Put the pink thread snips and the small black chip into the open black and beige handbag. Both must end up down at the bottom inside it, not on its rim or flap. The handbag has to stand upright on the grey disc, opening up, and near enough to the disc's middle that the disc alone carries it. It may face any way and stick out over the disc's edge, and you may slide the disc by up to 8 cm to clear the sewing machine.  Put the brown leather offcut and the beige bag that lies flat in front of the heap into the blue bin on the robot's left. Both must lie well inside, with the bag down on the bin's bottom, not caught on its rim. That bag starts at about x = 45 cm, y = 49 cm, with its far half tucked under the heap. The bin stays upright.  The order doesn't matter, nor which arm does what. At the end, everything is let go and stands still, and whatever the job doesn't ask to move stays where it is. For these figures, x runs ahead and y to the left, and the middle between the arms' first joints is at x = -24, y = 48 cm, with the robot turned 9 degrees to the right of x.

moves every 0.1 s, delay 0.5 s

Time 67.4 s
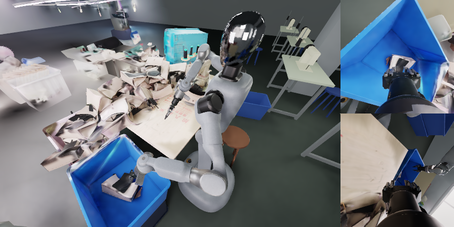C542 R491685440451573452493442419044e573590544 L437740342459591503409459509039e552650308

hold
hold
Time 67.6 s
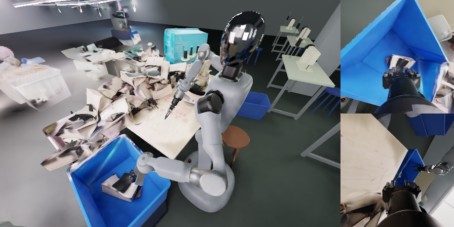C542 R491685440451573452493442419044e573590544 L437740342459591503409459509039e552650308

done
